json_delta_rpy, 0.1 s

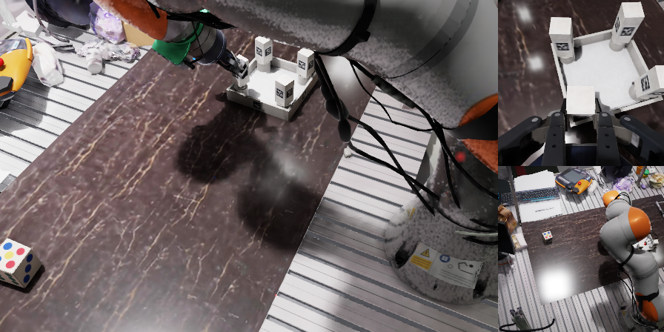R 523 -203 84, -18 -55 -82, -95 32 0, 30. Camera 94 541 756, 31 -57 -76, -89 -45 -3

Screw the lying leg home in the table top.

{"arm": {"position": {"x": -0.1, "y": 0.2, "z": -0.4}, "grip": 0.00}}
